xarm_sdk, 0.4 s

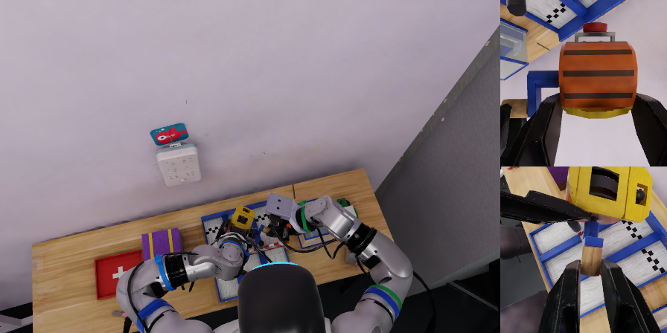R 278 -20 183, 1 69 -73, 95 -23 -20, 15. L 291 53 188, 69 -17 -70, 40 90 17, 50. Camera -32 31 1159, 44 -1 -90, -5 -100 -1
right.set_servo_cartesian([278.0, -19.7, 182.9, -164.7, -41.1, 66.5])
right.set_gripper_position(163)
left.set_servo_cartesian([291.3, 53.2, 187.9, 166.3, 43.8, 146.7])
left.set_gripper_position(532)

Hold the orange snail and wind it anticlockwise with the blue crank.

right.set_servo_cartesian([269.5, -15.5, 187.5, -163.6, -41.6, 66.6])
right.set_gripper_position(0)
left.set_servo_cartesian([292.2, 51.9, 189.1, 166.9, 44.3, 146.9])
left.set_gripper_position(74)
